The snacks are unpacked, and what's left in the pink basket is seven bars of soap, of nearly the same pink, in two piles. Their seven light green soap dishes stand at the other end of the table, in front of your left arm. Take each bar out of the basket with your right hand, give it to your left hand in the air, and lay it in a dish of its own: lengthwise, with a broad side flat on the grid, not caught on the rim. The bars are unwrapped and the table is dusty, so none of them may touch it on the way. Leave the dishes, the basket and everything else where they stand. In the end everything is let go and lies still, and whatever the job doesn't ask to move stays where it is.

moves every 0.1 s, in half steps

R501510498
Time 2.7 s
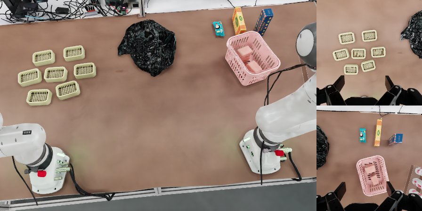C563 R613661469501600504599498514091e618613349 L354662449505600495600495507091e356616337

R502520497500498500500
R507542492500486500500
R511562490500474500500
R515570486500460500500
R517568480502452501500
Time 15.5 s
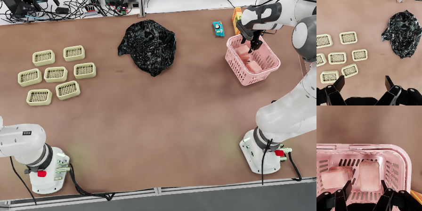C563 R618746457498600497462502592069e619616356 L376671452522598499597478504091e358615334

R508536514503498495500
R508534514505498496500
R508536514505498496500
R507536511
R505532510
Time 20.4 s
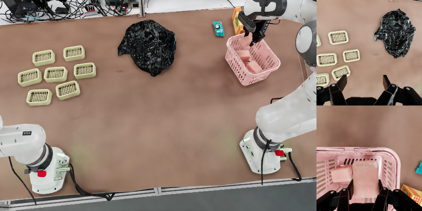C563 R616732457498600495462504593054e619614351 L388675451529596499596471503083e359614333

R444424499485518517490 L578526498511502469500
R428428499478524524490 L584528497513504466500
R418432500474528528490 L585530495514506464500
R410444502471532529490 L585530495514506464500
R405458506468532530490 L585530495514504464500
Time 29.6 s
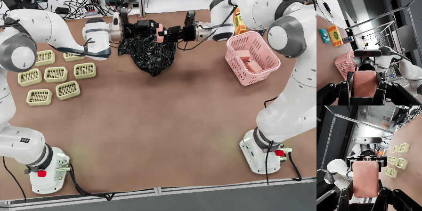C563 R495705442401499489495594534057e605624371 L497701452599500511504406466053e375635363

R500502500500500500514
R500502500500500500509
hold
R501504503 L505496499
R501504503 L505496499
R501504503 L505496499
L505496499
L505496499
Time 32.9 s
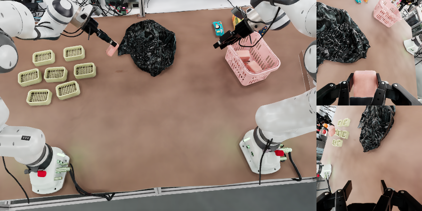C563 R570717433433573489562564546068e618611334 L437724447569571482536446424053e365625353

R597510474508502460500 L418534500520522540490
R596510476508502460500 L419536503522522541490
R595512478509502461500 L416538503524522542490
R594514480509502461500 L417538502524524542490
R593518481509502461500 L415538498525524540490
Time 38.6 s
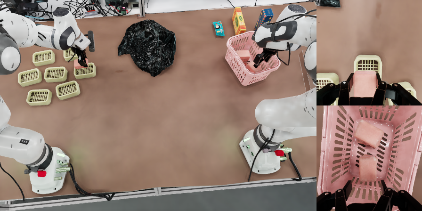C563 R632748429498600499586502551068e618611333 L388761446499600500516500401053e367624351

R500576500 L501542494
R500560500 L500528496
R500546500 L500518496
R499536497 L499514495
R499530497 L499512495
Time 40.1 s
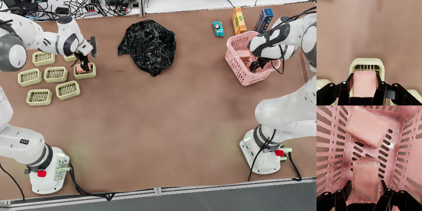C563 R632762429498600499586502552068e622613347 L388770446499600499516500401053e368628357

R500504493 L498498496
R500502493 L498500496
R499500495 L498498496
R498496499 L498498496
R497494501 L499500495
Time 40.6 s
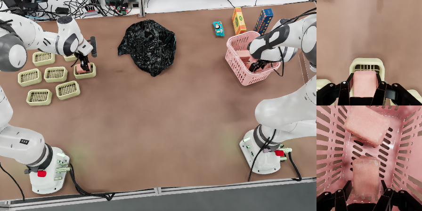C563 R632763429499600500586501551068e622613347 L388770446499600499516500401053e368628357

R499494502 L499500495
R497494501 L499500495
R497494501 L499498497
R497494501
R497494501
R498496499
hold
L501498498
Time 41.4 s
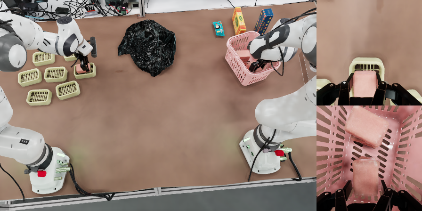C563 R632762429499600501586501551068e621613346 L388770445499600499516500401053e368628357

R498500496 L501498498
R499502495
R500500496
R499500497
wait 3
R500500500498500499460 L501498498500502500514
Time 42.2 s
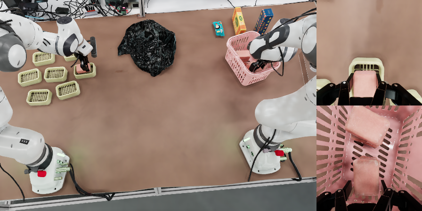C563 R632762429499600500586501551068e621613346 L388770445499600499516500401053e368628356

R500500500498500499460 L501498498500502500513
R500500500498500499460 L500500500501500498513
R499500502500500500460 L500500500501500498510
R501500503500500500460
R501500503500500500460 L499504497
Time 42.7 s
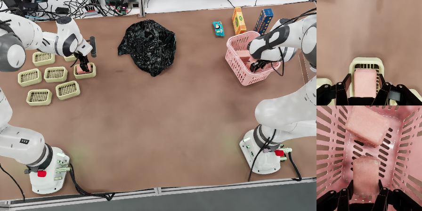C563 R632762428499600500586501551055e621613346 L388769445500600500516500401066e368628356

hold
hold
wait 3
R501482503 L502488501
R501464503 L502478501
R501420503 L504444500
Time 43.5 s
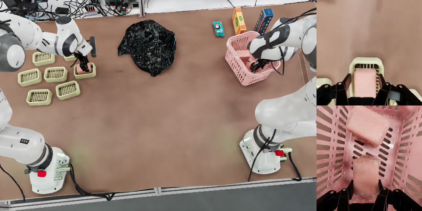C563 R632761428499600499586501551055e621612344 L388768445500600501516501401066e367627355

R501380503 L507414500
R492352505 L515398495495498497500
R485340505 L523392493492496493500
R469352505505500508490 L538400495489490484500
R455370505503502514490 L550414498486486477500
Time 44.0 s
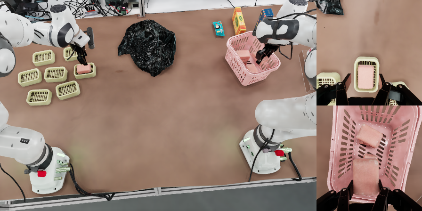C563 R631735428500600498586501551055e617611326 L391751445503600500519499402066e366621347

R441398509500502523490 L562430502483484471500
R431418514498502531490 L567442505480482467500
R420436520498502538490 L573452507477480465500
R415446526498500543490 L578456507478480463500
R408456529499498544490 L581458509478480463505
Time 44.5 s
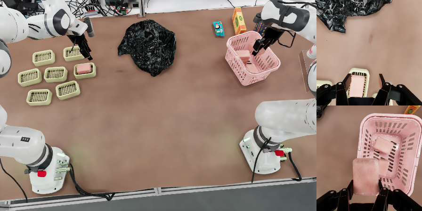C563 R618720428484599496586516548055e617611318 L402740444523597492529485406066e364620345

R403462530498496546490 L583460513479480462505
R399472532498496546490 L585462514479480462506
R397480536497498545490 L586462517477480461500
R397488539497498545490 L587464518477480461500
R398494541497498545490 L586464519477480461500
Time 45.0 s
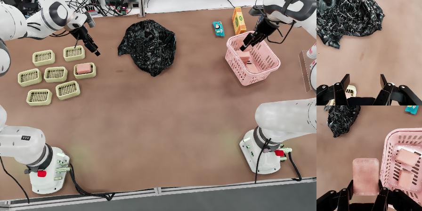C563 R600714429461592494580537547054e618611320 L415733443545588486536468413072e363621346

R397496543495498546490 L586462519477480461500
R399496544495498546490 L587460518477480461500
R400494545497500545490 L587458518477480461500
R402494546498500546490 L587456518475478460500
R400492545498500546490 L587456518474478461505
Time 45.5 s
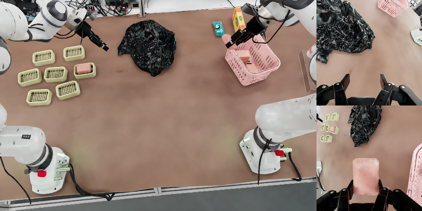C563 R581713432439579490568558545054e619611327 L429725444565574485538451421072e363622348

R400492545498500546490 L586456519474478461505
R402492546499502544490 L586454519475478460507
R403494549499502544490 L586452519475478460500
R403494549499504544490 L585452518475478460500
R405494550499504544490 L586452517475480460500
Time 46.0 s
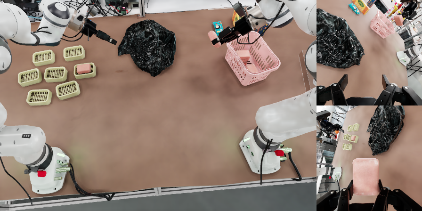C563 R562710434422561488552575542054e619611336 L443718445582556488535435433079e362623350

R405496550498504543490 L584452516475480460500
R405496550498504543490 L583454513475480460500
R404498552498504543490 L582456512475478460500
R403500553499506544490 L580458511475478460500
R403502553500506542490 L580462511475478460500
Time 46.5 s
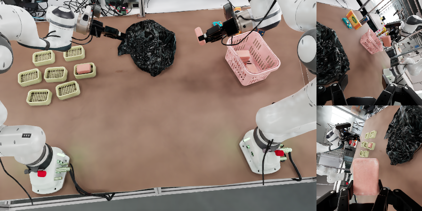C563 R543707436409539486531587538055e617613346 L457709446594535494526420446079e363624352

R404502554499506541490 L581466513477478461500
R405502553499508541490 L581470516479478462500
R405502553499508541490 L582474519480478463500
R405506550500508539490 L583480522482480464500
R404508547499508537490 L584484523485482467500
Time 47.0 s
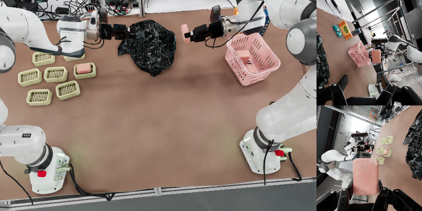C563 R525704438403516484510593535055e613616357 L471704446599514503514410459079e365626354

R404510547500510535490 L584486523485482470500
R403512544500510528490 L587490527488486477500
R405514541501510522490 L590492529492488481500
R412514538501510517490 L588492532495492485500
R432516539503510511490 L573490534496494488500
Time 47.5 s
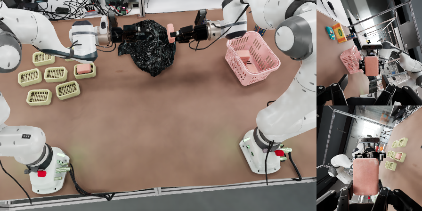C563 R507702438401501483496595532055e609621366 L484703445600504509507406465079e368629357

R445518541503512507490 L566492537497494489500
R455522543502514504490 L559494538498494492500
R458524542503514502490 L554496537498494492500
R462526540503514502490 L552496534500496493500
R466528540504514500490 L549498532500496493500
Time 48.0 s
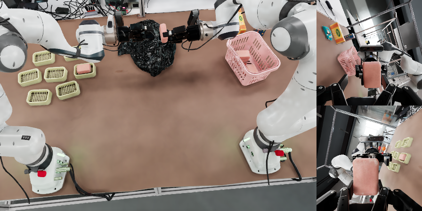C563 R499701437402499483494594532055e606622367 L491702447600503509506406466079e370631360

R471528541504514500490 L544498531499496495500
R474528543504514500490 L543498530499496495500
R479528543503514502490 L536498529497496493500
R483528544502514501490 L536496529497496493500
R486530543502514501490 L536498529497496493500
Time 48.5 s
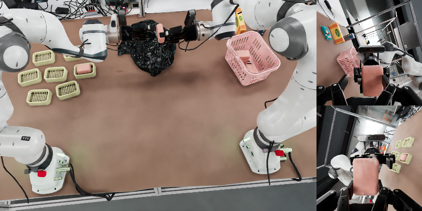C563 R496701437402499482493594532055e605623368 L495702447600503509506407465079e372633361

R490530543503514499490 L535498528497496493500
R490528543503516499490 L531498526497496493500
R493528543503516499490 L527498525497496493500
R493526543502514501490 L522498525497494493500
R495524532502510501490 L521498524497494493500
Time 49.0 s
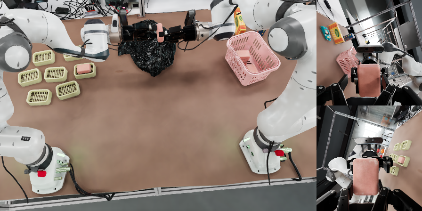C563 R495703440401500487495594533055e605623369 L496702448600503509506406465079e372634362

R496518523502506501490 L521498524497496493500
R498510515 L520500521499496495500
R499502506 L514500515
R500494500 L507502511
R502492497 L501500505
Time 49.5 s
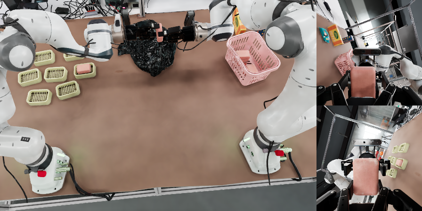C563 R494706443401499489495594534055e604625371 L499702451599500511504406467079e374636364

R502494497 L497498501
R505496496 L494496499
R505496496 L495498497
R505496496 L496498495
R505496496 L496498495
R505496496 L497498493
R505496496 L497498493
R505498496 L497498493
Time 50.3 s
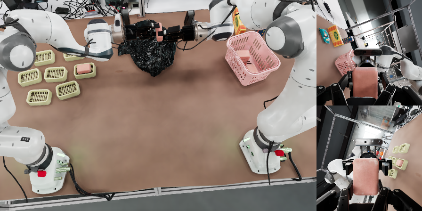C563 R494705443401499489495594534055e604625371 L499702452599500512504406466079e374636364

R505500496 L497498493
R506502494 L497498493
R503502495 L497498493
R503502495 L497500493
L497502493
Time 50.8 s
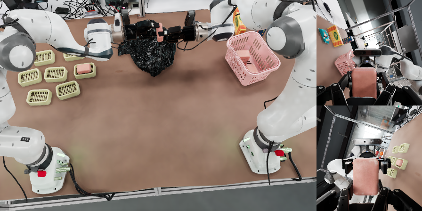C563 R495705442401499489496594534055e604624371 L499702451599500512504406466079e374636364

L498502496
hold
hold
hold
hold
L500498500498502499460
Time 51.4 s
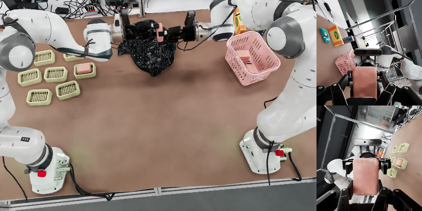C563 R495705442401499489496594534055e604624371 L499702451599501512504406466079e374636364

L500498500498502499460
L500498500498502499460
L500498500498502499460
L500498500498502499460
L500498500498502499460
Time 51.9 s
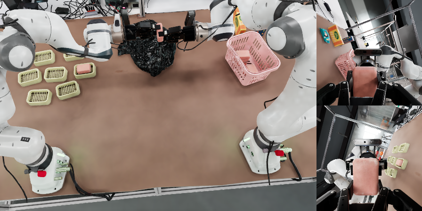C563 R495705442401499489496594534055e604624371 L499702451599501512504406466054e374636364

L500498500498502499460
hold
hold
hold
hold
R500500500502500501514
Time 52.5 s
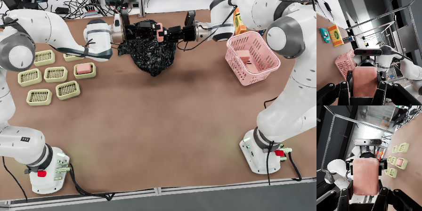C563 R495705442401499489496594533055e604624370 L498702451599500512504406467054e374636364

R500500500502500501514
R500500500502500501514
R499500502502500501509
L502504501
L503504502
